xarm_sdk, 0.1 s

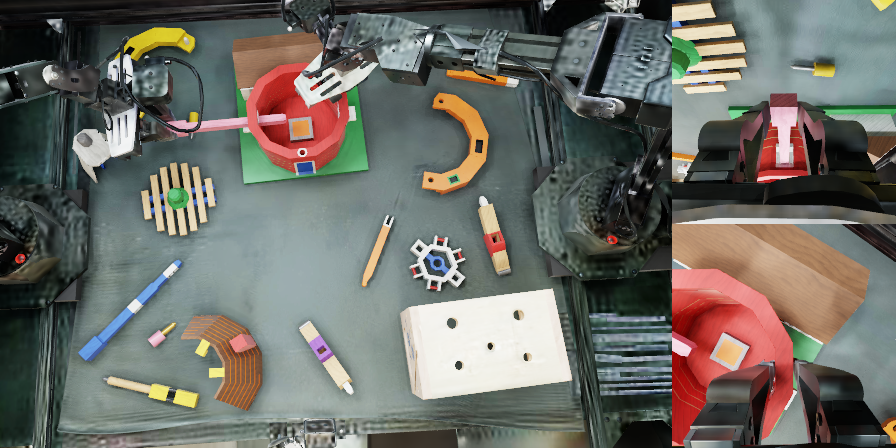R 224 -50 88, 21 13 -97, 55 -84 1, 14. L 173 219 80, 3 -51 -86, 100 5 0, 21. Camera -191 -26 901, 23 -2 -97, -5 -100 0
right.set_servo_cartesian([224.3, -50.2, 87.8, 179.5, -14.2, 33.3])
right.set_gripper_position(191)
left.set_servo_cartesian([172.9, 219.0, 79.6, -180.0, 30.9, 93.1])
left.set_gripper_position(284)

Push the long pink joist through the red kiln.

right.set_servo_cartesian([224.3, -50.3, 87.5, 179.5, -14.2, 33.4])
right.set_gripper_position(0)
left.set_servo_cartesian([173.9, 203.8, 80.0, -180.2, 30.9, 92.9])
left.set_gripper_position(0)
